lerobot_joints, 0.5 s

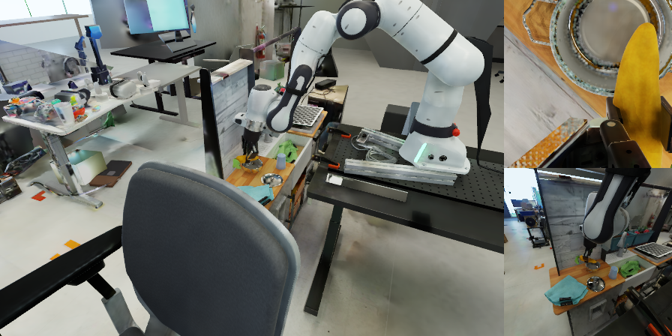R joints 5 57 4 -100 -16 169 -28, 659 125 76, 20 3 -98, -75 64 -13, 24. Camera 141 1069 756, 38 -73 -56, -89 -46 0
{"j1.pos": 5.3, "j2.pos": 57.4, "j3.pos": 4.0, "j4.pos": -99.8, "j5.pos": -15.7, "j6.pos": 168.9, "j7.pos": -27.8, "grip.pos": 29}

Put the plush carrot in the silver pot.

{"j1.pos": 7.0, "j2.pos": 58.8, "j3.pos": -0.7, "j4.pos": -102.1, "j5.pos": -19.2, "j6.pos": 175.4, "j7.pos": -29.0, "grip.pos": 0}
